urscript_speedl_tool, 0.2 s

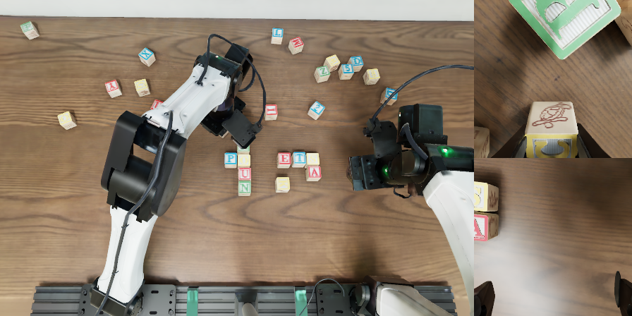R 295 673 203, -4 97 24, 99 1 14, 79. L -23 760 344, 0 100 1, -65 1 -76, 29. Camera 787, 2 95 32, 100 -2 0

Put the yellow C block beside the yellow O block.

speedl(in_tool([0.014, 0.012, -0.006, -0.01, 0.02, 0.06]), a=5) # right
rq_move(65) # right
speedl(in_tool([0.000, 0.000, -0.016, 0.03, -0.01, 0.01]), a=5) # left
rq_move(221) # left
